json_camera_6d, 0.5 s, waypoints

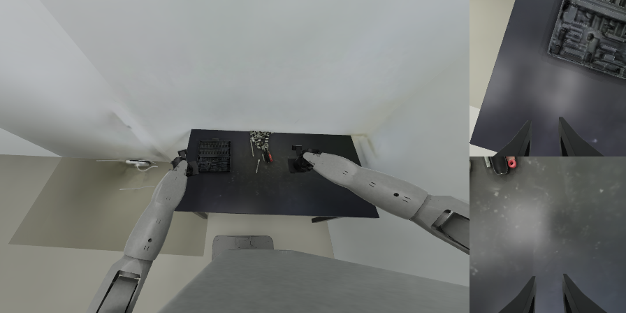R 313 67 849, 1 28 96, 100 0 -1, 23. L -237 80 845, -8 18 98, 96 -26 13, 22. Base. Head 0 63. Camera 976, -1 -46 -89
{"right": {"position": [0.313, 0.067, 0.849], "rotation": [0.008, -0.960, 0.281, 1.000, 0.004, -0.015], "gripper": 0.023}, "left": {"position": [-0.237, 0.080, 0.845], "rotation": [-0.280, -0.948, 0.153, 0.957, -0.262, 0.127], "gripper": 0.022}, "base": [0.000, 0.000, 0.000], "head": [0.000, 1.093]}

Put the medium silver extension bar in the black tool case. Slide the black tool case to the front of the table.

{"right": {"position": [0.313, 0.066, 0.849], "rotation": [0.004, -0.960, 0.280, 1.000, 0.000, -0.015], "gripper": 0.022}, "left": {"position": [-0.237, 0.080, 0.845], "rotation": [-0.279, -0.948, 0.152, 0.957, -0.261, 0.126], "gripper": 0.023}, "base": [0.025, 0.001, 0.000], "head": [0.000, 1.093]}
